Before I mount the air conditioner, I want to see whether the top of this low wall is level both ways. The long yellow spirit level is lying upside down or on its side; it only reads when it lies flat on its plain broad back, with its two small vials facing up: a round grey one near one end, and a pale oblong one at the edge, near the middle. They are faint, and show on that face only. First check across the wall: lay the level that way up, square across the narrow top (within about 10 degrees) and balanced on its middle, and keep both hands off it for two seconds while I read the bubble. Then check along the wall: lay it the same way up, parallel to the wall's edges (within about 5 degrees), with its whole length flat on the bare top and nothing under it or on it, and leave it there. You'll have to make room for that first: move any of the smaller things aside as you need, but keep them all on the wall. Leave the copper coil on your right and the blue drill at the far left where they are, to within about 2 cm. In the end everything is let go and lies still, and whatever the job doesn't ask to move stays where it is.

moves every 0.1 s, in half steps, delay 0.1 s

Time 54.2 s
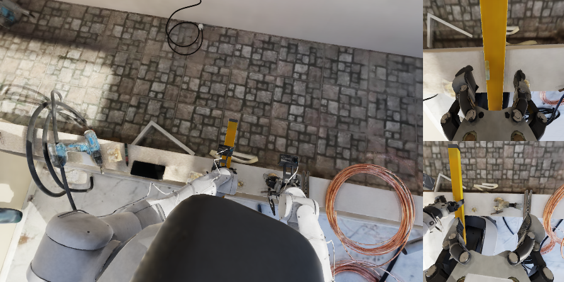C575 R563746281505587550599504484120e576695173 L511794296507594534598500480081e445697242

L500540500
L501522502498500501460
L500506500498500501460
L503498503500500500460
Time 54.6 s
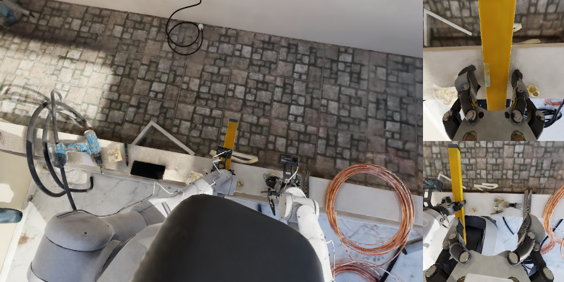C575 R563746281505587550599504484120e576695173 L511802295506594533598500481063e450696243

L503498501500500500460
L501500502500500500460
L501500502500500500460
L501500502500500500460
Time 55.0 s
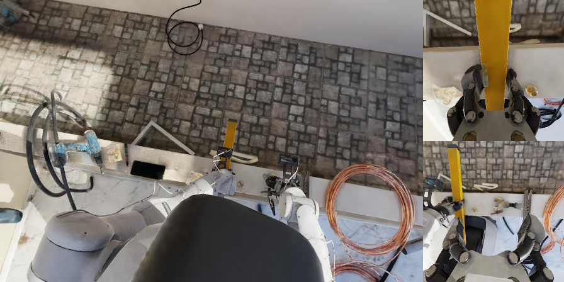C575 R563746281505587550599504484120e576695173 L511801295506594533598500481050e450696243

L499472503
L499446503
L507430506
L512428504
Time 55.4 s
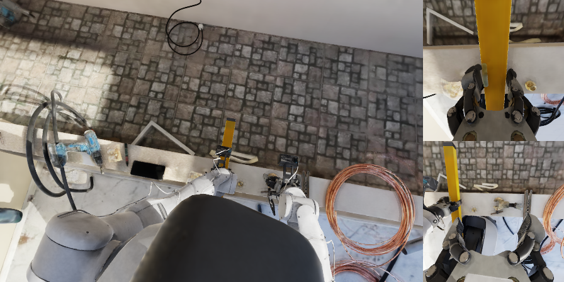C575 R563746281505587550599504484120e576695173 L509795295505595532598501481050e446697243

L510454503
L508482503e496502491
L504496500e505500490
L506498498
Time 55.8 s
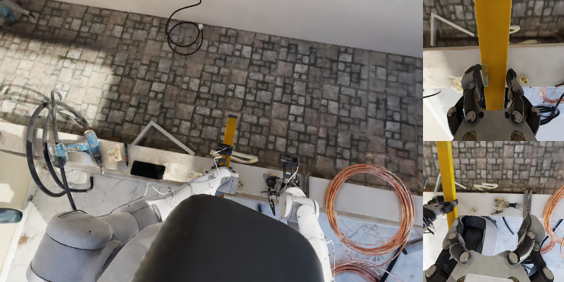C575 R563746281505587550599504484120e576695173 L510788296506594533598501481050e442698242

L504498500
L503498503
L505496502
L505496502
L505496502
L505496502
L505496502
L505496502
L503496503
L503496503
L503498503
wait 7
L494500502500510500490
L491500504500522500490
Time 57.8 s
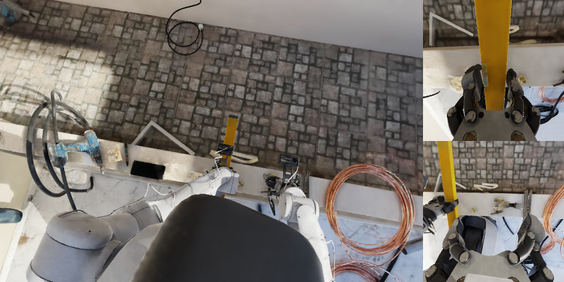C575 R563746281505587550599504484120e576695173 L511788295507594533598500479050e441698242

L483498507502532499490
L483496507502536499490
L481498505500536500490
L481500505501538502490
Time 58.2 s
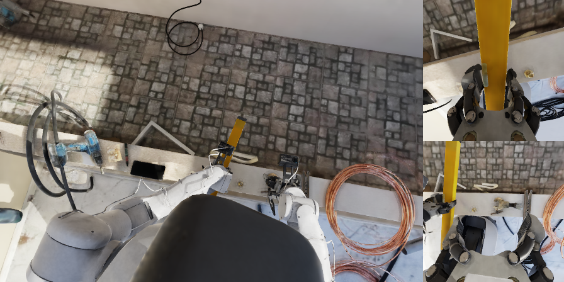C575 R563746281505587550599504484120e576695173 L509788296514594531592499461050e435699244

L482498509503538501490e462498517
L481498507500538500490e463496516
L481498505500536500490
L480498508500536500490
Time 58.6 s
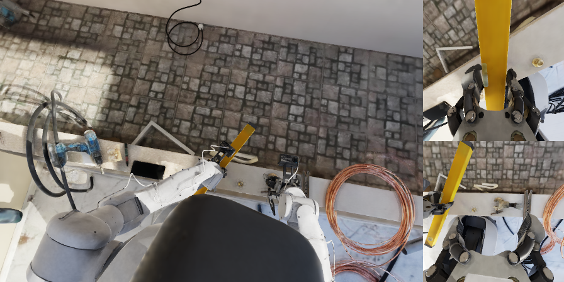C575 R563746281505587550599504484120e576695173 L505788298522594525576500435050e426698249

L483498507500538500490
L482498509503536501490
L480498508503536501490
L481498507500538500490
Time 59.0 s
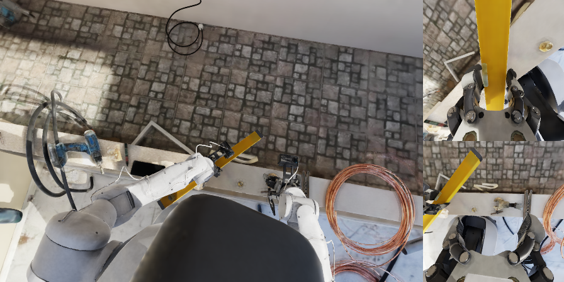C575 R563746281505587550599504484120e576695173 L501788299528594519555500417050e420696254

L481498507500538500490
L480498510500536500490
L480500508501536502490
L478500509501536502490
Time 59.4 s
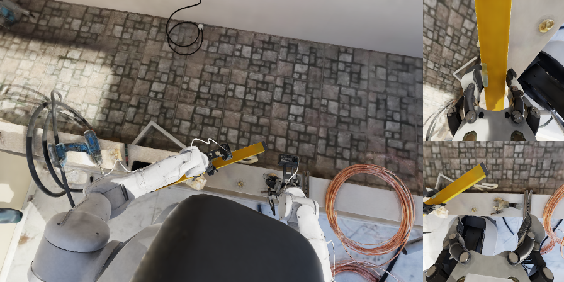C575 R563746281505587550599504484120e576695173 L498788300533594510530499405050e415693260

L480500508501538502490
L477502511503538501490
L478502511503536501490
L476502509501536502490
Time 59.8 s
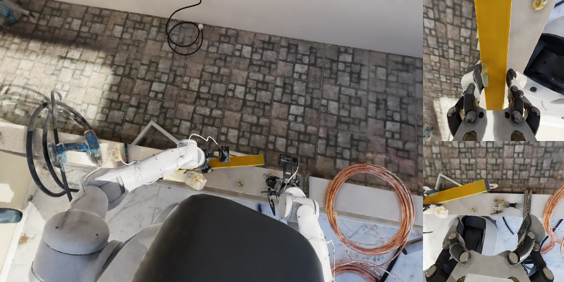C575 R563746281505587550599504484120e576695173 L495787301535594502506500400050e414690265

L480518508501530502490
L482534509501524502490
L488550503499512503490
L494558502
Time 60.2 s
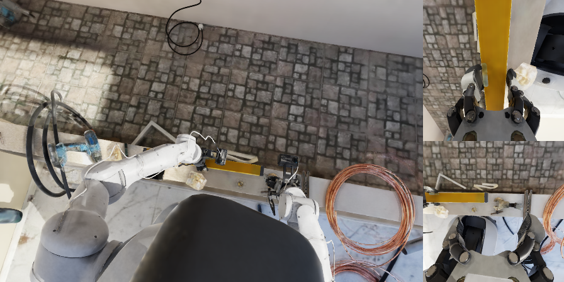C575 R563746281505587550599504484120e576695173 L492792303534594494483500401050e416688270

L497550499
L494538500
L496518501500500500514
L496506501500500500514
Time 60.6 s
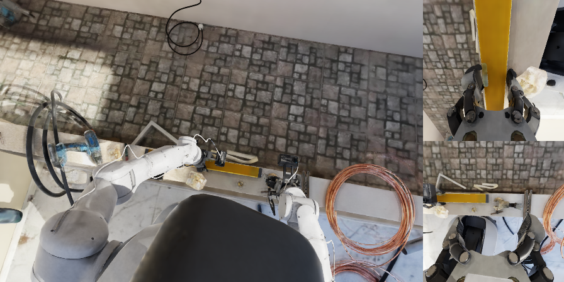C575 R563746281505587550599504484120e576695173 L492800302534594493482499402050e423689270

L496502501501500502512
L496504500501500502505
L496504500
L496504500
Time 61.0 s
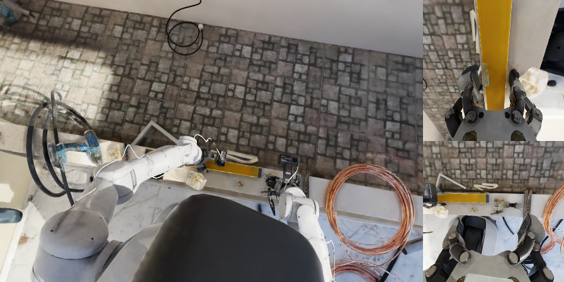C575 R563746281505587550599504484120e576695173 L492800303534594494482500402060e423689270

L494504500
L495488498
L495474498
L497464497
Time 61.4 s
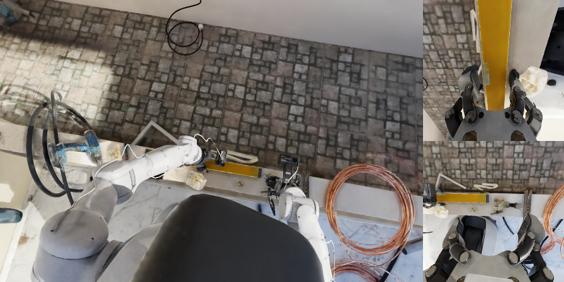C575 R563746281505587550599504484120e576695173 L492799303533594494482500402060e422688271

L497464497
L497454497500500500540
L497444497500500500540
L497426499500500500540
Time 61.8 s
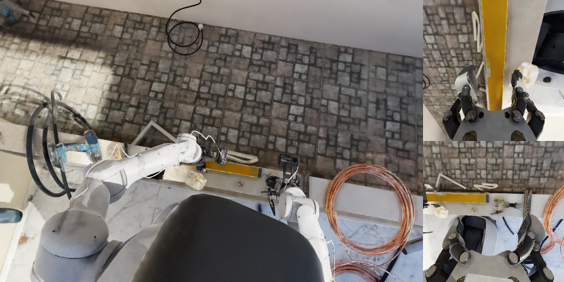C575 R563746281505587550599504484120e576695173 L492790303533594494482500402081e415687271

L499412498500500500529
L499418498499500498518
L499432498499500498508
L497466497
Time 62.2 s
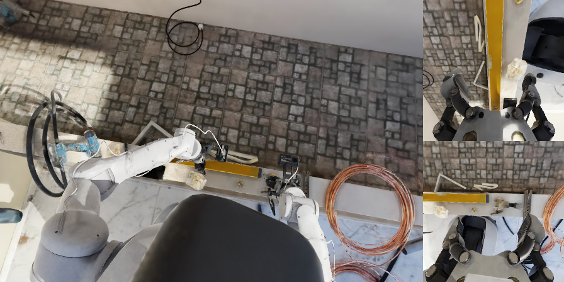C575 R563746281505587550599504484120e576695173 L492774303534594494483499402116e407684271

L499490498
L494502496
L495504498
L495504498
L495504498
L495504498
L495504498
L495504498
L496502500
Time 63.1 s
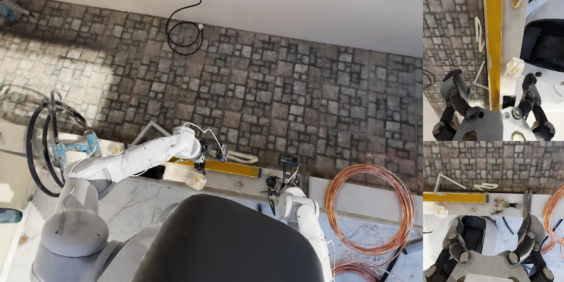C575 R563746281505587550599504484120e576695173 L492771303534594494482500402117e406684272

hold
hold
hold
hold
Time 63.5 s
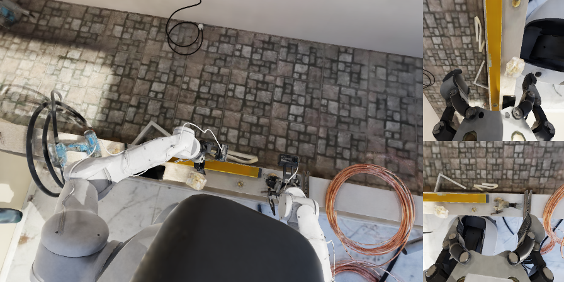C575 R563746281505587550599504484120e576695173 L492771303534594494482500402117e405684272

hold
hold
hold
hold
